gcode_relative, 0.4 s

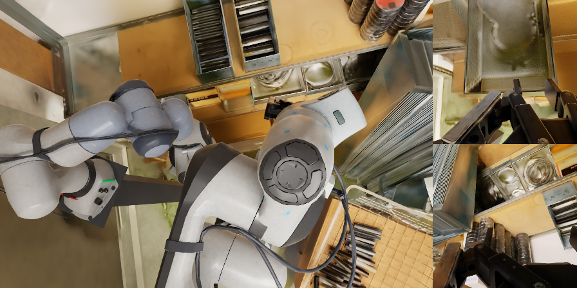R 352 -332 873, 47 1 -88, -3 100 -1, 87. L 249 137 103, 41 42 -81, 49 -85 -19, 35. Camera 162 -320 1505, 9 22 -97, 35 -92 -17

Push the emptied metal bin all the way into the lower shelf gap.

T1 G91 G1 X0.0 Y0.0 Z0.0 A0.0 B0.0 C0.0 S88.0
T2 G91 G1 X-36.1 Y-2.6 Z-20.7 A2.3 B4.0 C0.6 S39.9
